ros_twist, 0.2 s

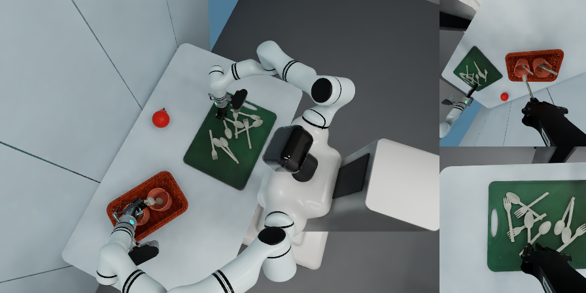R 327 -251 47, -12 1 -99, 8 100 0, 17. L 441 263 316, 30 -46 -84, 63 75 -19, 3. Camera 138 242 1312, 11 -26 -96, -92 -39 0

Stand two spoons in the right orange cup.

right_twist: {linear: {x: 0.000, y: 0.000, z: 0.000}, angular: {x: 0.00, y: 0.00, z: 0.00}}
right_gripper: {position: 0.017}
left_twist: {linear: {x: -0.003, y: -0.007, z: -0.058}, angular: {x: 0.02, y: -0.01, z: 0.00}}
left_gripper: {position: 0.000}
